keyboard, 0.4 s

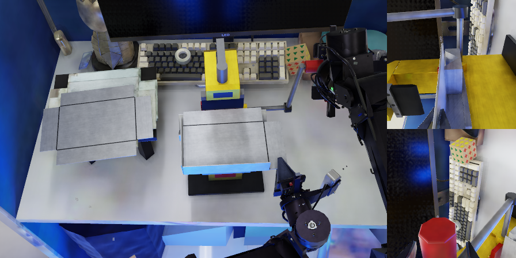R 212 692 562, -2 64 77, 1 77 -64, 40. L 136 860 429, -21 0 98, 0 100 0, 2. Camera 1011, -6 85 52, 100 7 0

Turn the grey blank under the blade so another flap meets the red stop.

L> d1 w2 x2
